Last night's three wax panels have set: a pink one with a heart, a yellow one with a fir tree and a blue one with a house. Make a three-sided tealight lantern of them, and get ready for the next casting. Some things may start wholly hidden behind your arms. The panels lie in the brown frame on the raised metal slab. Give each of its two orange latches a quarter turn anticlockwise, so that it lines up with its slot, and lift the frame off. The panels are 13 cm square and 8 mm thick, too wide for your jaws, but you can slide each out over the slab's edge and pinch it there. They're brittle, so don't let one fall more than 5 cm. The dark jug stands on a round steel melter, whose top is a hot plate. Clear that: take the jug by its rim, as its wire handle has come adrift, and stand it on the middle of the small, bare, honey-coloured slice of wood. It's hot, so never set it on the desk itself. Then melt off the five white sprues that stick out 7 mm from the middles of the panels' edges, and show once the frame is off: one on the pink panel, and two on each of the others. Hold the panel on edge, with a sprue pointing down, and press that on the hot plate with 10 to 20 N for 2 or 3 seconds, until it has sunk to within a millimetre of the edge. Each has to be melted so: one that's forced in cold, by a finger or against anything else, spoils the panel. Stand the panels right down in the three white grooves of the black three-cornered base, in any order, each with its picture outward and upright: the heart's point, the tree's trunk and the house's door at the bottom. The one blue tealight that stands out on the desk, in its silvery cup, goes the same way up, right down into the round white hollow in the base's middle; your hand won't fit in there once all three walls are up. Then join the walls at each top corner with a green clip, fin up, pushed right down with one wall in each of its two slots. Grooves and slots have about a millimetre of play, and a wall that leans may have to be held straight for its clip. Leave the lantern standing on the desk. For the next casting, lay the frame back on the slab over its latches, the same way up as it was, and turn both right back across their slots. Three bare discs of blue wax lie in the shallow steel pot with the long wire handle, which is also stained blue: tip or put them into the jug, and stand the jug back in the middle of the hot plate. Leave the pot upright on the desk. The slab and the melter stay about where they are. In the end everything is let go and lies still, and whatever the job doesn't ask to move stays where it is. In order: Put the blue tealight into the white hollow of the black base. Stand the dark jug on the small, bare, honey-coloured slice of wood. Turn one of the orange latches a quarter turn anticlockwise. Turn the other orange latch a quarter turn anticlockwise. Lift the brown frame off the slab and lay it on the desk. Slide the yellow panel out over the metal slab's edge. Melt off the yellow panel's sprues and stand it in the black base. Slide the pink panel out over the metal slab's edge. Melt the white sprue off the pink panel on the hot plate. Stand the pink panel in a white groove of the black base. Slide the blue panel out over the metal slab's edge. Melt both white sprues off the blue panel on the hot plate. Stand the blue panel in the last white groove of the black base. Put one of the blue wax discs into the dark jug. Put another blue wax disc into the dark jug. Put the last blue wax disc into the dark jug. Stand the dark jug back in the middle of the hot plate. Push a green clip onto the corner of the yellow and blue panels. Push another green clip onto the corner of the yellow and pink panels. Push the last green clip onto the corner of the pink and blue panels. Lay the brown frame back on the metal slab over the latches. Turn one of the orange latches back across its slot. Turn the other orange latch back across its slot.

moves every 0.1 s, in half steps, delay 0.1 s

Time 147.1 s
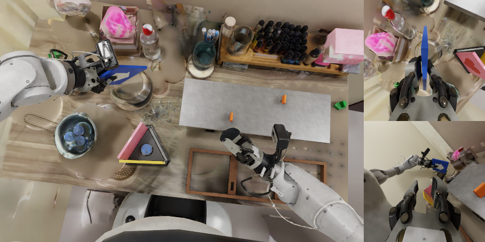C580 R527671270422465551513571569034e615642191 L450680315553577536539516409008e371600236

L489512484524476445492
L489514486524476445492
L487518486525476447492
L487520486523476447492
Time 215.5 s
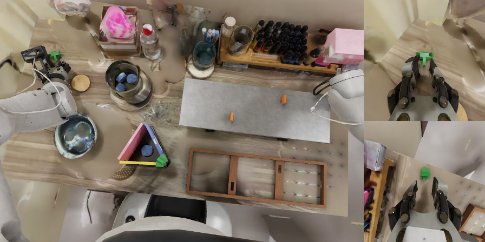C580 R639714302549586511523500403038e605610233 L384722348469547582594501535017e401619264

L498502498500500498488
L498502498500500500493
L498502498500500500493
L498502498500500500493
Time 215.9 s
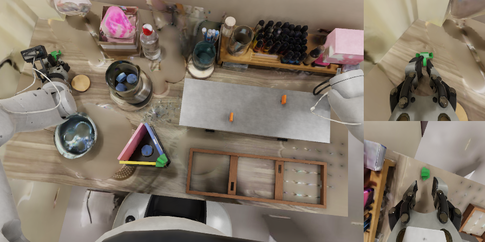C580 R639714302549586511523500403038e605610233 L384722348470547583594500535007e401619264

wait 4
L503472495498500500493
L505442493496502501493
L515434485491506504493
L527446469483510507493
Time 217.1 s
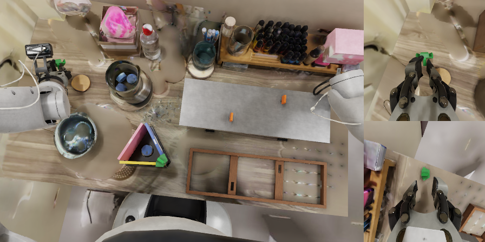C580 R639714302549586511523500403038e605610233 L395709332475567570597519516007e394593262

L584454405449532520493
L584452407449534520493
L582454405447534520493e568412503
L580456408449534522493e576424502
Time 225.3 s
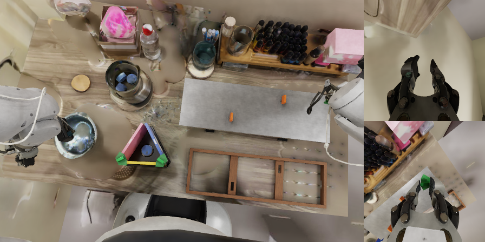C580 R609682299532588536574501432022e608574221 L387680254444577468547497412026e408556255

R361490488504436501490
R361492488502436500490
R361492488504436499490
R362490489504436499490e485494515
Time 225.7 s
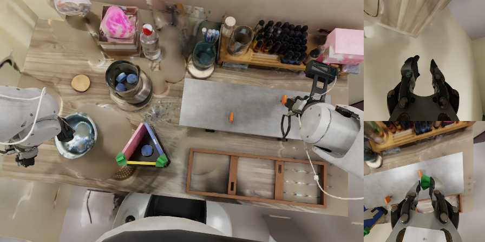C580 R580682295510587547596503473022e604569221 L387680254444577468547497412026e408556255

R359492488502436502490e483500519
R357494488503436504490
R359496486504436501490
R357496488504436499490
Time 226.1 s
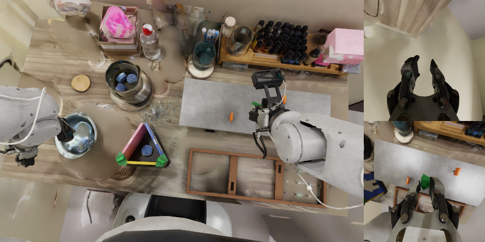C580 R551681291486587548598505519022e599568226 L387680254444577468547497412026e408556255

R357498486502434500490e460512544
R358496490504434501490e460520544
R356496491503436504490
R355496489504436501490
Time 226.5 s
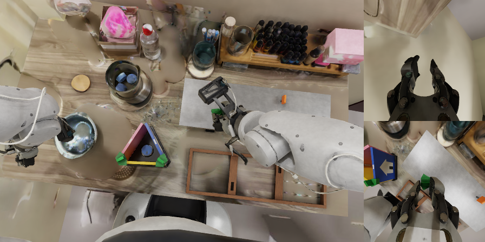C580 R522681287465586536578506562022e590569234 L387680254444577468547497412026e408556255

R356496491505436503490e436526549
R353496489503436504490e436538549
R354496491503438504490
R353496489505438503490
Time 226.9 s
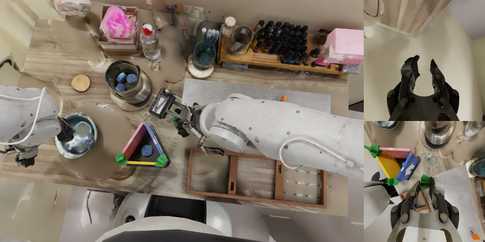C580 R493681282451586516541506591022e576574244 L387680254444577468547497412026e408556255

R378500492505448503490
R402504496505460503490e440548528
R443524503504478501490e467552520
R466540504500490502490
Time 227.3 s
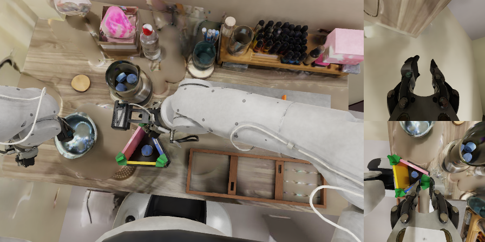C580 R472682280448585500508505600022e562581250 L387680254444577468547497412026e408556255

R489530504
R493508507
R496496509
R498496509
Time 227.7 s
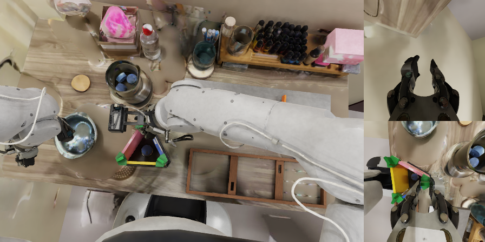C580 R469687279448585498505506600022e559586252 L387680254444577468547497412026e408556255

R498496509
R498496509
R498496509
R498496509
R498496509
R497496505
R498498502
hold
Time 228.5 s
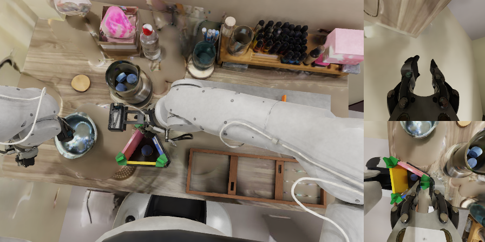C580 R469687280447585498505505600022e559586252 L387680254444577468547497412026e408556255

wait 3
R500504500498500502490
R502508500
R504508499
R504504501
R502508502
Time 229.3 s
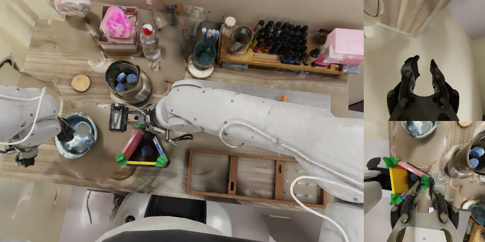C580 R469688279446584498504506600022e559587252 L387680254444577468547497412026e408556255

R502516502
R502516502
R504516499
R507516497
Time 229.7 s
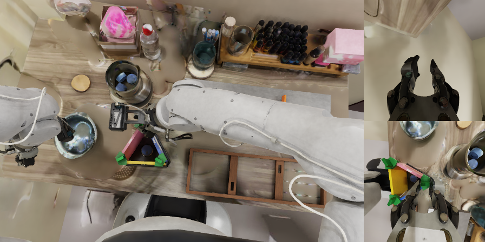C580 R468689280445584498505505600022e559588252 L387680254444577468547497412026e408556255

R509516494
R509514494
R509514494
R509514494
R509514494
R509514494
R509514494
R509514494
R509514494
R509514494
R509514494
R509514494
R509506494
R509498494
R509492494
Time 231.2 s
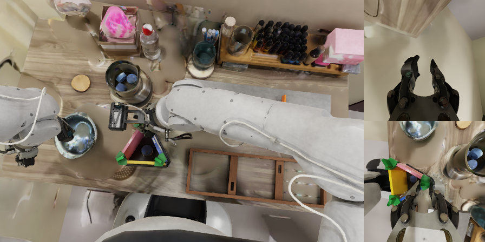C580 R468689280445584498505505600022e559588252 L387680254444577468547497412026e408556255

R506484499
R503486504
R501492504
hold
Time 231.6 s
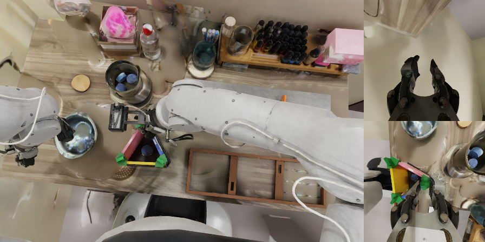C580 R469687279446584498505506600022e560587252 L387680254444577468547497412026e408556255

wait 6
R500506498500500502490
R498512498503500506490
R499512496
R501508494
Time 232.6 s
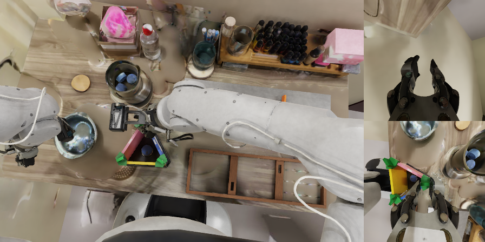C580 R469687280445583499505504600022e560587252 L387680254444577468547497412026e408556255

R500510498
R500518500
R500518500
R499514496
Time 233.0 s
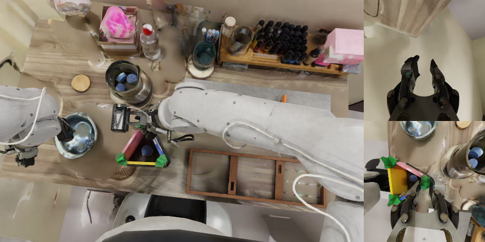C580 R469689280444583499505504600022e560588252 L387680254444577468547497412026e408556255

R497510496
R499506496
R498504498
R498504498
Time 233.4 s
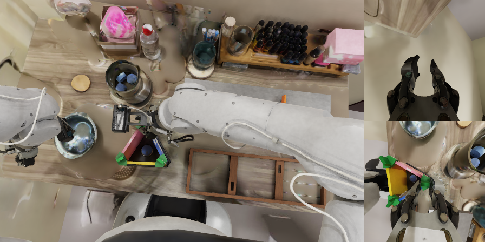C580 R469690280444583499505504600022e560589252 L387680254444577468547497412026e408556255

R500504498
R499504496
R499504496
R499504496
R500504498
R500504498
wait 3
R498506500
R498510502
R498508502
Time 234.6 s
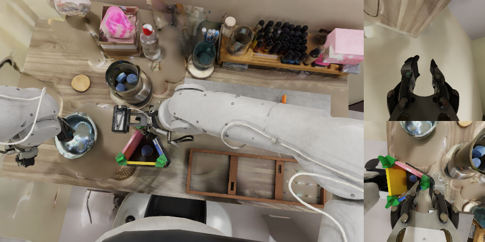C580 R469691280444583499505504600022e560590252 L387680254444577468547497412026e408556255

hold
R502504498500500498519
R502504498500500498519
R502504498500500498516
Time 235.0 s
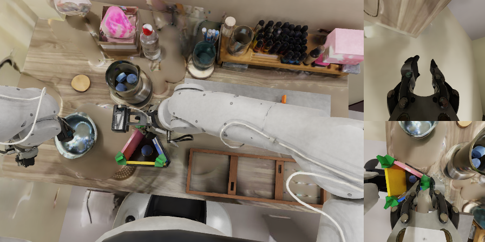C580 R469692280444583499505504600030e559590253 L387680254444577468547497412026e408556255

hold
hold
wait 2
R518474501
R537446501
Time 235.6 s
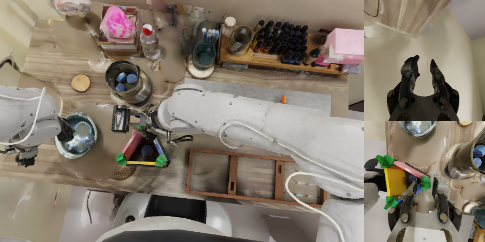C580 R469692279445583499505505600040e560589252 L387680254445577468547497412026e408556255

R559446501501500496500
R575464496500502492500e563466480
R605484482501502484495e576470473
R625490474500504480495
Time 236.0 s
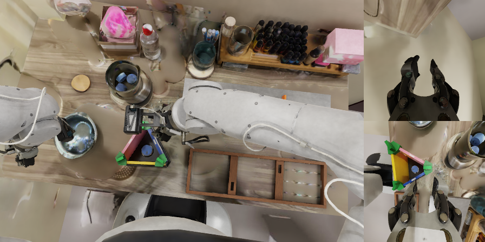C580 R482685277450586498505505600039e569582249 L387680254445577468547497412026e408556255

R637496470500504478494
R639500472502504477500
R637514472501504475500e579490457
R635524472501504475500e578506459
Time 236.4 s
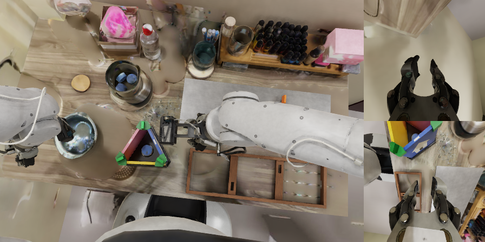C580 R509686271465594499507503600033e583575242 L387680254445577468547497412026e408556255

R627542470498504480500
R624554468498504480500
R620564469500504480500
R616570470500504480500e547536479
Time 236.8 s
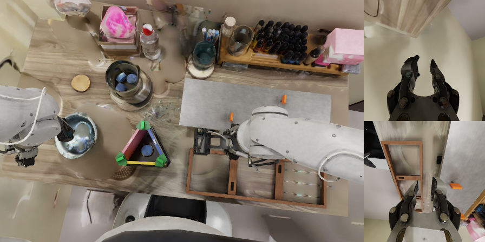C580 R535695265481598500509501600033e595578236 L387680254445577468547497412026e408556255

R614578466498504480500e548546483
R611580465497506482500
R596568470497504484500
R581556477499504486500
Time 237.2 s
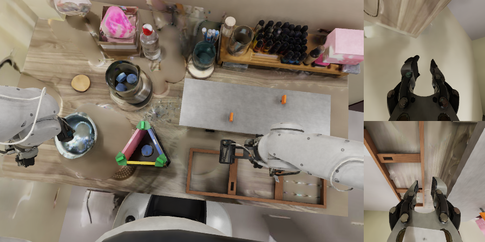C580 R558710260496600500510500599033e602584233 L387680254445577468547497412026e408556255

R542532488499502494500
R515512493e511512494
Re509506492
hold
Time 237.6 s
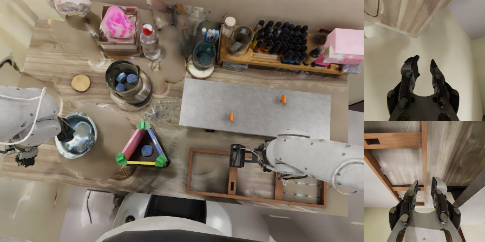C580 R566716257500600500511500599033e603588233 L387680254445577468547497412026e408556255

hold
hold
R498518500
R496538501
R496542499
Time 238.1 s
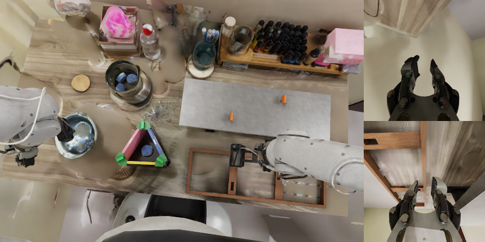C580 R566718257500600500511500599033e604589233 L387680254445577468547497412026e408556255

R496536499
R498532500
R498532498
R498518498500500500467
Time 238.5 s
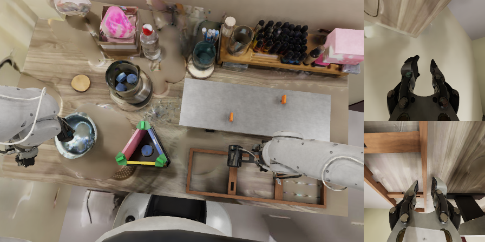C580 R566725257500600500511500599033e602595236 L387680254445577468547497412026e408556255

R496506499500500500467
R496500503502500500479
R498500502500500500490
R498500502500500500490
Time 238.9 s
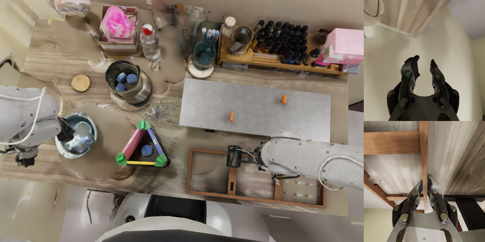C580 R566727257500600500512500599011e602596236 L387680254445577468547497412026e408556255

R498500502500500500490
hold
Re505504495
Re505504495
hold
